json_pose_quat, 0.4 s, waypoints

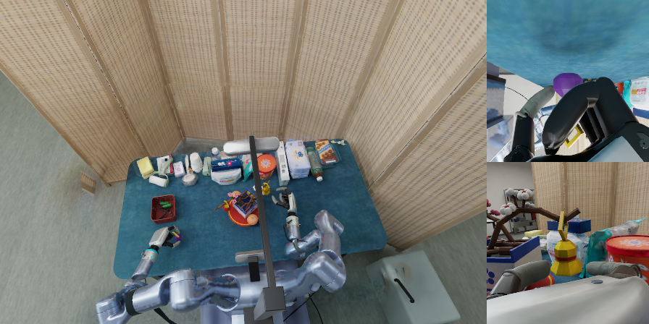R 443 -158 138, 63 77 11, 77 -63 -7, 39, tips -9 90 122, -22 128 146, -32 80 99, -43 85 79, -59 88 69. L 285 345 61, 10 -86 -50, 99 11 1, 34, tips 14 92 122, 34 127 144, 27 81 76, 46 85 70, 60 86 57. Camera -117 35 1324, 54 -3 -84, -8 -100 -2
{"right": {"position": [0.443, -0.158, 0.138], "rotation": [0.342, -0.612, -0.262, -0.664], "gripper": 0.039, "thumb": [-0.009, 0.090, 0.122], "index": [-0.022, 0.128, 0.146], "middle": [-0.032, 0.080, 0.099], "ring": [-0.043, 0.085, 0.079], "little": [-0.059, 0.088, 0.069]}, "left": {"position": [0.285, 0.345, 0.061], "rotation": [0.374, 0.580, 0.643, -0.332], "gripper": 0.034, "thumb": [0.014, 0.092, 0.122], "index": [0.034, 0.127, 0.144], "middle": [0.027, 0.081, 0.076], "ring": [0.046, 0.085, 0.070], "little": [0.060, 0.086, 0.057]}}

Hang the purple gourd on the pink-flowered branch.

{"right": {"position": [0.443, -0.158, 0.137], "rotation": [0.342, -0.612, -0.262, -0.663], "gripper": 0.045, "thumb": [-0.009, 0.091, 0.121], "index": [-0.022, 0.127, 0.145]}, "left": {"position": [0.326, 0.228, 0.129], "rotation": [0.224, 0.686, 0.588, -0.367], "gripper": 0.000}}
